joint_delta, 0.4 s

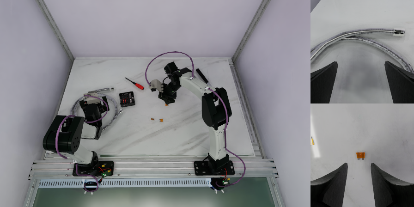R joints 26 119 97 -54 -24 -59, 372 -73 61, 1 45 -89, 100 -3 -1, 42. L joints -4 90 13 64 -19 -1, 356 335 63, 94 26 -21, 25 -97 -6, 84. Camera -169 5 945, 50 -1 -86, -1 -100 1

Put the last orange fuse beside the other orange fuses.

R496518488519491472501
